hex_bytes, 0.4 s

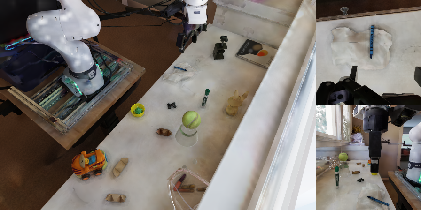R 134 588 728, 0 100 1, 66 -1 75, 88. Camera 745, 0 82 57, 100 0 0

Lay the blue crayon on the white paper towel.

8007FB801800800800000
